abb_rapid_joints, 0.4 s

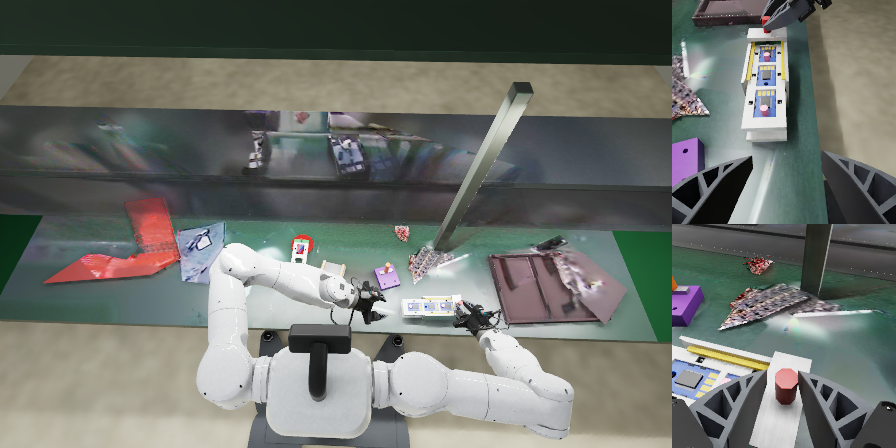R joints -8 8 -53 -87 75 -29 17, 322 -483 98, 80 25 -54, 30 -95 0, 24. L joints 5 -77 34 -101 -80 8 4, 291 -193 143, 2 -74 -67, -100 -3 0, 60. Camera -96 -41 1377, 51 2 -86, 3 -100 -1
T_ROB_R: MoveAbsJ [-7.7,8.1,-52.8,-87.1,75.4,-29.4,16.6], vmax, fine, tool0;
T_ROB_R: g_MoveTo 23.9;
T_ROB_L: MoveAbsJ [4.5,-76.6,34.3,-100.7,-80.2,8.3,3.9], vmax, fine, tool0;
T_ROB_L: g_MoveTo 60.2;

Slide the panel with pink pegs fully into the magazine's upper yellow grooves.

T_ROB_R: MoveAbsJ [-11.8,29.8,-36.9,-102.9,65.1,-18.2,22.0], vmax, fine, tool0;
T_ROB_R: g_MoveTo 59.6;
T_ROB_L: g_MoveTo 60.3;
